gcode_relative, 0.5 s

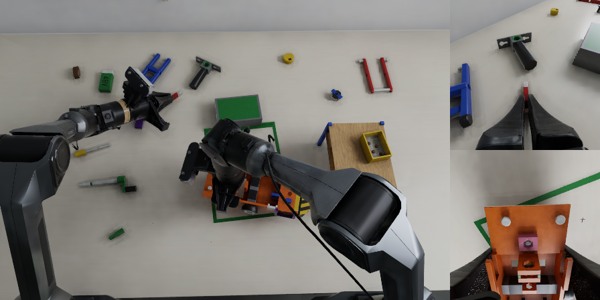R 272 -20 56, 0 -9 -100, 97 -24 2, 80. L 518 138 19, 55 -67 -50, -77 -63 0, 5. Camera 3 3 850, 41 -1 -91, -2 -100 0

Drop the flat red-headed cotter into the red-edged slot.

T1 G91 G1 X-9.2 Y21.0 Z-1.8 A0.6 B0.7 C19.6 S38.5
T2 G91 G1 X0.0 Y0.0 Z0.0 A0.0 B0.0 C0.0 S0.0
